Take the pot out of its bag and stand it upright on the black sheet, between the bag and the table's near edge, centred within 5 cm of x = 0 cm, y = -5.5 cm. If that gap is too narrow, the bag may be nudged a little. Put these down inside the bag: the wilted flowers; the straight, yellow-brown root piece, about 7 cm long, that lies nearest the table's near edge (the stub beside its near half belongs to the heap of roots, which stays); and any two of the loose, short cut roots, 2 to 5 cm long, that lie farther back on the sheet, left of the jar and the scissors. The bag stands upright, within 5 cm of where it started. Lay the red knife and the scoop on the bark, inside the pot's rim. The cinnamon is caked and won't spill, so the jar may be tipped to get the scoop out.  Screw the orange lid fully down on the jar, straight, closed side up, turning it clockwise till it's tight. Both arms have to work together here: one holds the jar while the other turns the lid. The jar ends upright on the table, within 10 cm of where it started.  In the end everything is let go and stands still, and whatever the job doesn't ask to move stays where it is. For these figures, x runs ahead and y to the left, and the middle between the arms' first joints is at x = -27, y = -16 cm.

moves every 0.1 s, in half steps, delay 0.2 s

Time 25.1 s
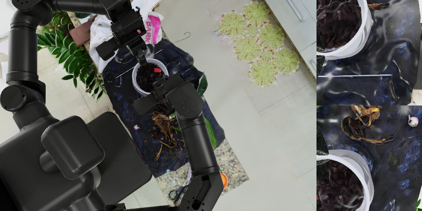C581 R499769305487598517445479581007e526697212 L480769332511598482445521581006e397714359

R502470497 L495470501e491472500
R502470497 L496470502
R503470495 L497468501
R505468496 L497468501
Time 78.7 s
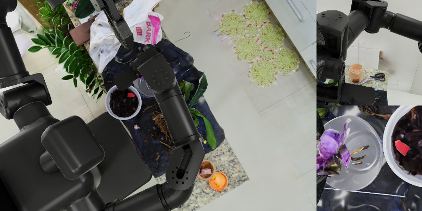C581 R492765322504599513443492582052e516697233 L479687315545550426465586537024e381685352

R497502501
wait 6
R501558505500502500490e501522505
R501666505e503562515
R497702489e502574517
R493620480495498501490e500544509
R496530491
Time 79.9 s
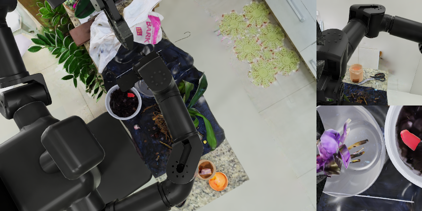C581 R492784324504599515444490582052e516703234 L479687315545550426465586537024e381685352

hold
hold
R503498502
R503498502
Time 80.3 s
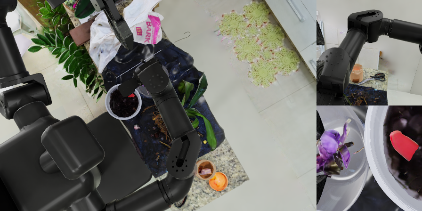C581 R491794322503599514443491582052e516707235 L479687315545550426465586537024e381685352

R503498502
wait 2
R500498500500500500514
R500498500500500500512
R500500500500500500510
R501500498500500500505
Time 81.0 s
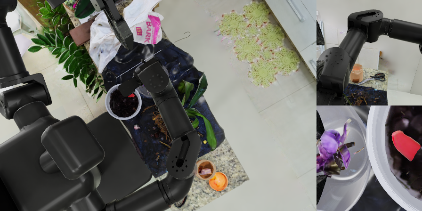C581 R492794322504599514443491582055e516707235 L479687315545550426465586537024e381685352

hold
hold
hold
hold
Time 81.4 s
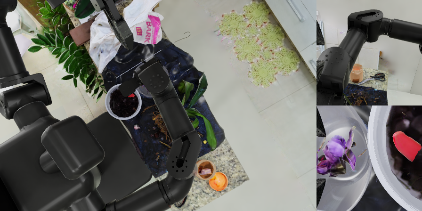C581 R492794322504599514444491582063e516706234 L479687315545550426465586537024e381685352

R503466502e496474500
R508390502e487418495
R507324504e475374488
R509340508e473388487
R508418507503500495500e482444495
R506480501
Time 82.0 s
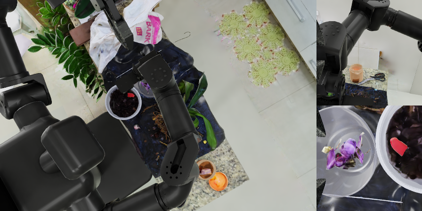C581 R491772321502599513443490582063e514693233 L479687315545550426465586537024e381685352

hold
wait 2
R504504498e499498502
R516510488497502498500e499494497
R533516475493504496500e500488491
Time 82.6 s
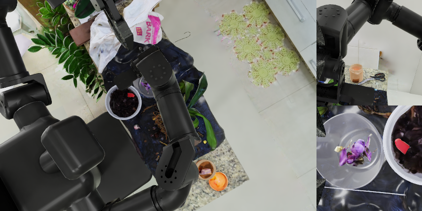C581 R492765322504599514443491582063e512687232 L479687315545550426465586537024e381685352

R551524462492506493500e502480485
R569530447489510491500e501472478
R586530429486514492500e500466472
R600528417486516492500e501462466
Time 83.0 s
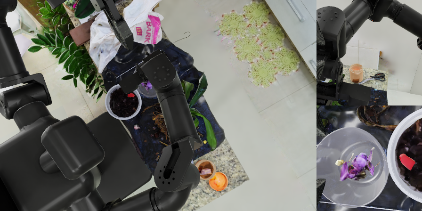C581 R499770316507599508446497584063e512684230 L479687315545550426465586537024e381685352

R613522403485520489500e500458459
R618516390486526492500e498456455
R619510376487530495500e495452449
R621500364490534494500e493452443
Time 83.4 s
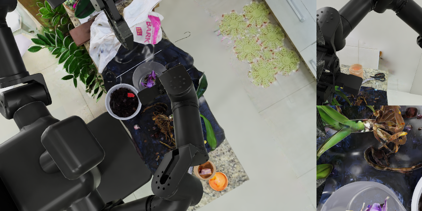C581 R518776298512599497457508590063e512676223 L479687315545550426465586537024e381685352

R613492357493536496500e491452439
R602484353496538500500e488454436
R591480352500542500500e486458435
R579476356503544502500e483460433
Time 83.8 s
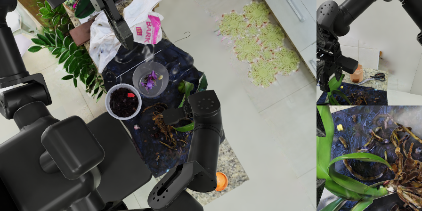C581 R541777271511599487479515597063e511667212 L479687315545550426465586537024e381685352

R563474361505544503500e482464435
R552476368508542502500e479468435
R538478381511540501500e478472437
R528478394512538502500e478476441
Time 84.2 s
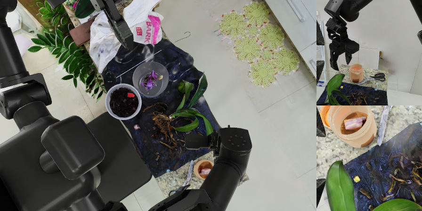C581 R555773243505599487509512599063e508660200 L479687315545550426465586537024e381685352

R517482409512534502500e480480447
R513486425512530502500e480486454
R506490441511524501500e484488463
R504492456509518500500e488492472
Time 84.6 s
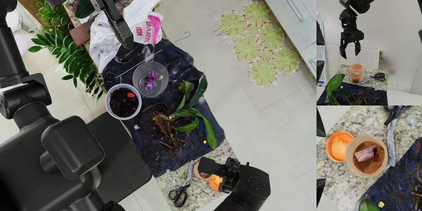C581 R560769223501600495533505594063e504656189 L479687315545550426465586537024e381685352

R501496478506510501500e492496482
R500498491e498498492
hold
hold
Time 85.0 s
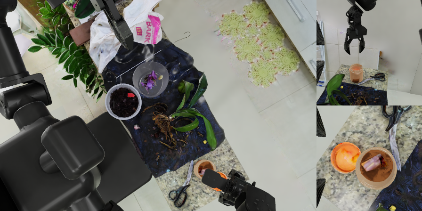C581 R561768215500600500543500590063e502654184 L479687315545550426465586537024e381685352

hold
hold
R500500500500500500532 L500500500500500500540
R500500500500500500532 L500500500500500500540
R500500500500500500525 L500500500500500500540
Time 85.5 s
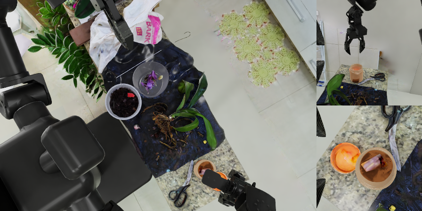C581 R561768215500600500543500590066e502654184 L479687315545550426465586537029e381685352

R500500500500500500511 L500500500500500500540
L500500500500500500532
L500500500500500500521
L500500500500500500509
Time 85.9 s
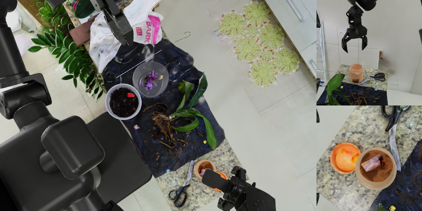C581 R561768215500600500543500590095e502654184 L479687315545550426465586537079e381685352

hold
hold
hold
R503520502e508506509
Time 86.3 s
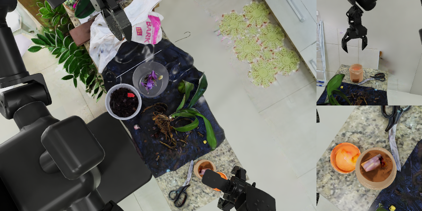C581 R561768215500600500543500590095e502655185 L479687315545550426465586537095e381685352

R509572505e532524529
R505632499e555548552
R492668493e568566562
R480660486495500504500e561570558
R475614483495498504500e542552540
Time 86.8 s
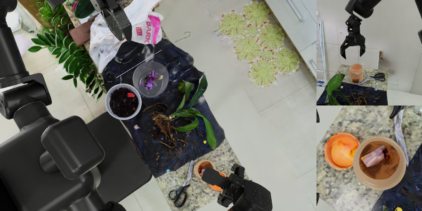C581 R564784217502600502544497590095e508660190 L479687315545550426465586537095e381685352

R482554487495498504500e518526517
R491516495
hold
hold
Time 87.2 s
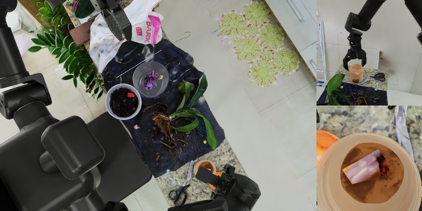C581 R561803215500600501543500590095e516669197 L479687315545550426465586537095e381685352

hold
R498502499500500500460
R498502499500500500460
R498502499500500500465
R497500501500500500480
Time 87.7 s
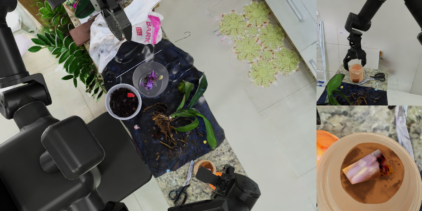C581 R561803215500600500543500590084e516669197 L479687315545550426465586537095e381685352

R497500501500500500483
R499500502500500500483
R499500502500498500483
R500500500
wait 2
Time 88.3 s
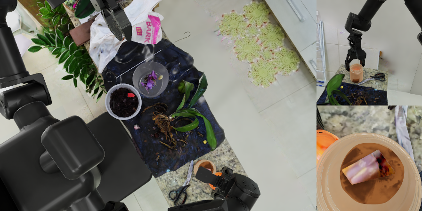C581 R561803215500600500543500590073e516669197 L479687315545550426465586537095e381685352

hold
R502488501e496492495
R508454502500502496490e480472479
R516410504501502489490e458448456
R519374511506500485490e438432435
R515356511508500482490e424430422
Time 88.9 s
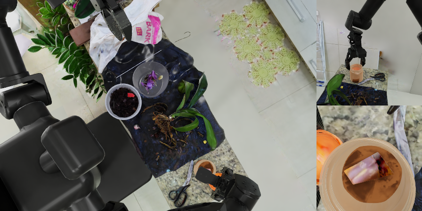C581 R561798214501600499543500590073e513665194 L479687315545550426465586537095e381685352

R508356507508500482490e417438419
R500370504507500483490e421452421
R497394501506500485490e433468432
R498432503506500490490e454482455
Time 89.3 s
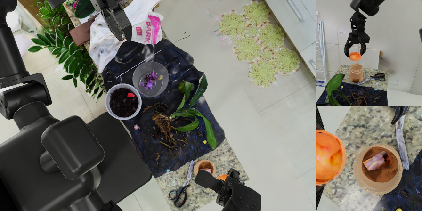C581 R562772215511599502543494590073e500653181 L479687315545550426465586537095e381685352

R501468503503500495490e480494479
R500490500
hold
hold
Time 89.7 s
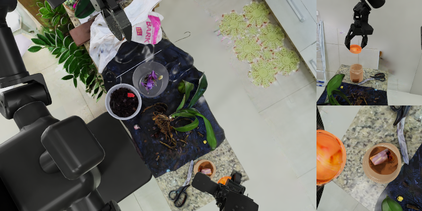C581 R561761215516599504542489590073e492650173 L479687315545550426465586537095e381685352

R503498499
R503498499
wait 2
R502500501503502499490e500502496
R499502506508504502490e502506485
R490508513515506506490e507514472
R488512521522510510490e510522458
R484514528528514511490e514530443
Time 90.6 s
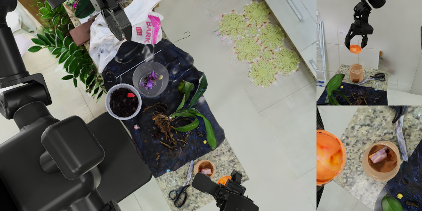C581 R561761216516598507544486589073e492651170 L479687315545550426465586537095e381685352

R482516536533516514490e514540434
R475516548540518518490e516552427
R472514558545520521490e518564423
R467508566548520525490e519576421
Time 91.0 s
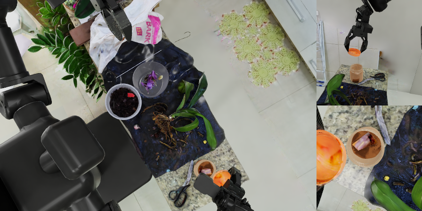C581 R558764222509596526554473580073e495658159 L479687315545550426465586537095e381685352

R464502576550518529490e521590422
R458496586554518531490e523602428
R453488595555518533490e520614436
R447476601554514538490e522624448
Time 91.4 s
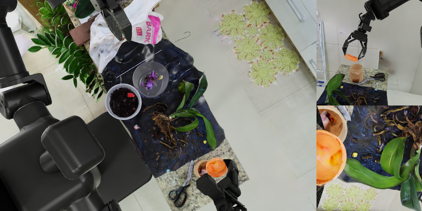C581 R551765236498583556570461560073e499674145 L479687315545550426465586537095e381685352

R443462608555510541490e524632463
R440452609555506541490e522636478
R435440610554504542490e520640493
R429430609550500545490e520640509
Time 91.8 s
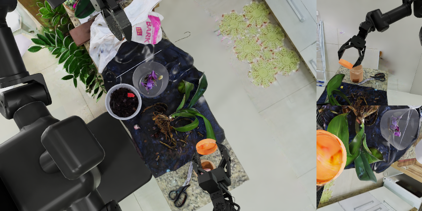C581 R541759256486553583585464537073e503698135 L479687315545550426465586537095e381685352

R422414605550494545490e519636527
R420404597550490542490e516630541
R417402586545488542490e513624554
R413398577540484539490e512612564
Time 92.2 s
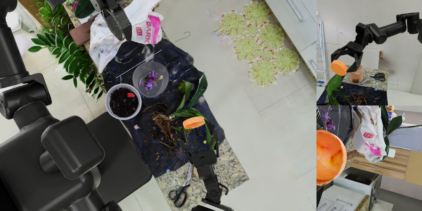C581 R527745277474515596594481528073e507725138 L479687315545550426465586537095e381685352

R414392566537480537490e510600572
R416392555536478534490e507588577
R418394543532478529490e505574576
R422402532526478526490e501562574
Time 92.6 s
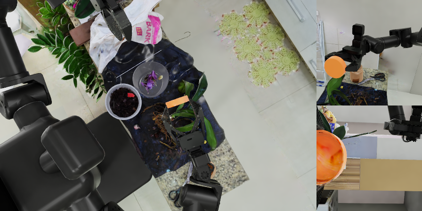C581 R510725292464480591593499536073e509746150 L479687315545550426465586537095e381685352

R431410520524480523490e498550568
R439426514520482518490e498540561
R451440509515484513490e499530550
R465456505510488510490e499520538
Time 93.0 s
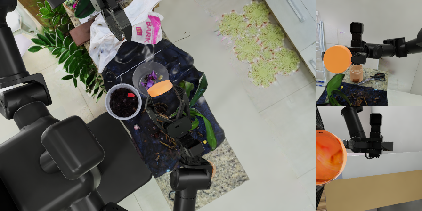C581 R495706298457458580586507550073e510758163 L479687315545550426465586537095e381685352

R478474502506494506490e499512522
R490488501e500504509
R497496501
hold
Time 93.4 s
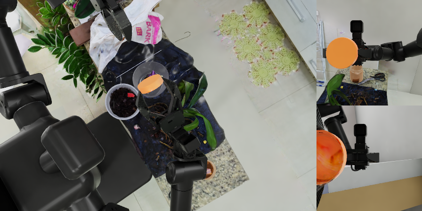C581 R489699299455450574582509556073e509762170 L479687315545550426465586537095e381685352

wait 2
L506504494e504498500
L518514473499500502500e509496500
L530530451498502503500e514494499
L540544433500502504500e519492499
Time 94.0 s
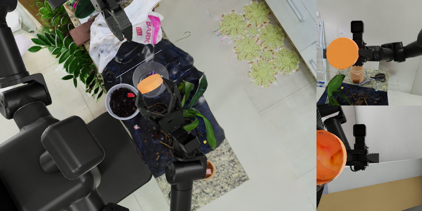C581 R489699299455450574582509556073e509762170 L480688314546550426465586536095e382685352

L544554426e520490497
L540554422e520490497
L533552429501502498500e517492498
L524542445e514494499
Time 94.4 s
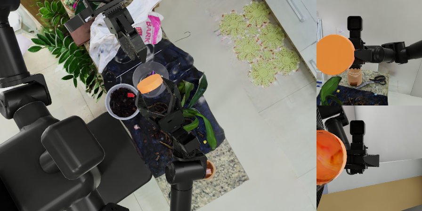C581 R489699299455450574582509556073e509762170 L489696301545550426463586536095e385684352

L513526466e510496499
L504512484e504498500
L500502496
hold
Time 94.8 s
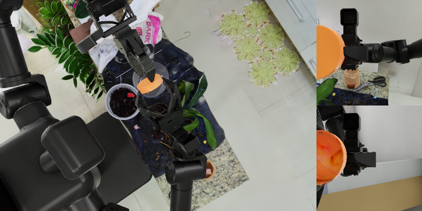C581 R489699299455450574582509556073e509762170 L493703292545550426464586537095e388682352

hold
hold
L500500500501500498460
L500502500501500498460
L498500499500500500465
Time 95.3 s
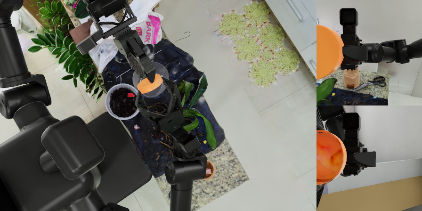C581 R489699299455450574582509556073e509762170 L493704292545550426464586537093e388682352

L500500500500500500480
L500502500500500500482
L500502500500500500482
L500502500500500500482
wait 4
R500500500500500500523
R500500500500500500523
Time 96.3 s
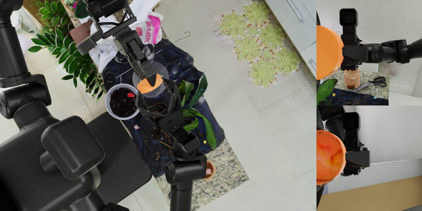C581 R489699299455450574582509556073e509762170 L494703292545550426465586537074e388682352

R500500500500500500519
R500500500500500500509
hold
hold
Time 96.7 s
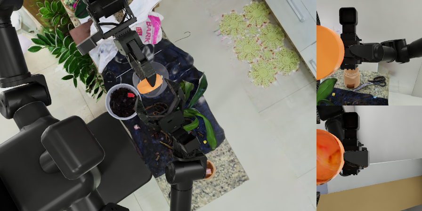C581 R489699299455450574582509556094e509762170 L493704292545550426465586537074e388683352

hold
R504502498e497502501
R516504493503502495500e492508498
R534510485505508491500e483516493
R558520475507512488500e473522487
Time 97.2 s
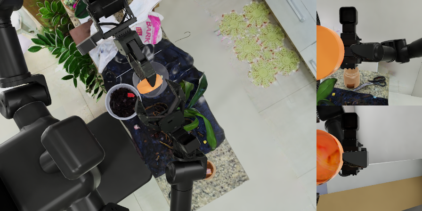C581 R490698298454450574582507556095e509763170 L493704292545550426465586537074e388683352

R573534465504516484500e464528482
R592552460501522482500e454532476
R606570447496526482500e445534471
R617594436491528483500e438534467
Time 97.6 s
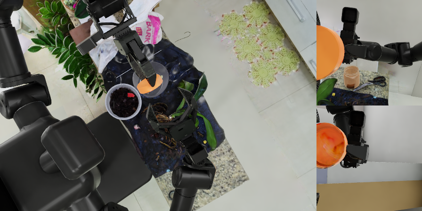C581 R500703292455453575587494549095e503767167 L493704292545550426465586537074e388683352

R622616420483530486500e431530463
R624638403474532490500e426526460
R617652383469532494500e423520458
R604662366464530498500e421514457
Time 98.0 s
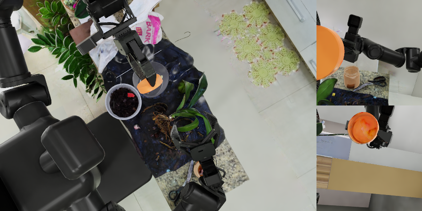C581 R522722278463466587593483533095e491773161 L493704292545550426465586537074e388683352

R587666352461528503500e421508457
R568658341460528509500e423502458
R544644338461526512500e428498461
R523622347465522512500e436494466
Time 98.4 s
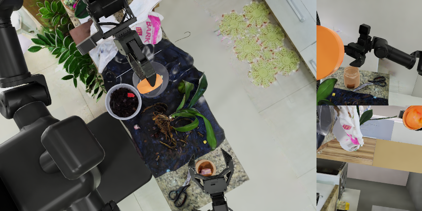C581 R542754250481492598597487518095e477775153 L493704292545550426465586537074e388683352

R509598367471518514500e447492472
R500572399480512511500e462492478
R498542439488508509500e477494487
R499518474495504504500e490498494
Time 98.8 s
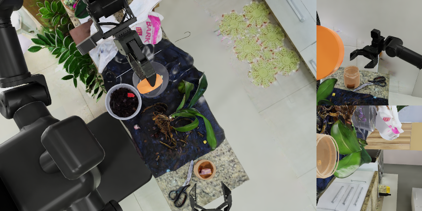C581 R546777222494514599600497507095e465775147 L493704292545550426465586537074e388683352

R497506494
R498504499
R498504499
hold
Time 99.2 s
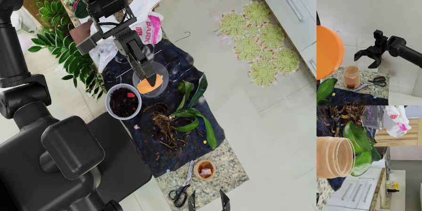C581 R546780217496517598600500504095e463774146 L493704292545550426465586537074e388683352

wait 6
R501514526e502506508
R499540582e506520531
R495550630e506532550
R488532618e507528545
R491506560e506512522
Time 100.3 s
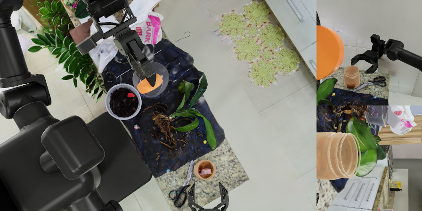C581 R546787227497518598600500503095e463776149 L493704292545550426465586537074e388683352

R500496516
R503496502
R502496501
R502496501
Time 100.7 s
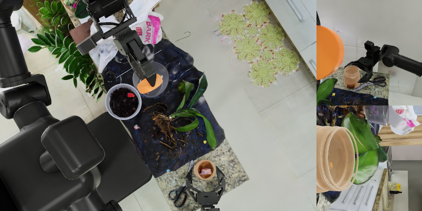C581 R545790238496517598600500504095e463779153 L493704292545550426465586537074e388683352

R502496501
R502496501
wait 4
R500500500500500500460
R500500500500500500460
R500500500500500500465
R500500500500500500479
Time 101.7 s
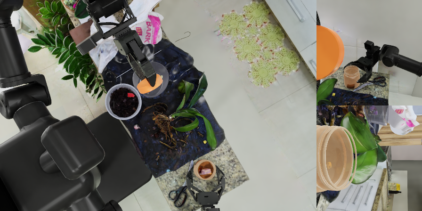C581 R545789238496517598600500504084e463779153 L493704292545550426465586537074e388683352

R500500500500500500479
R500500500500500500479
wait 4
R504486498e504500500
R510448494e513498501
R515400490e526498503
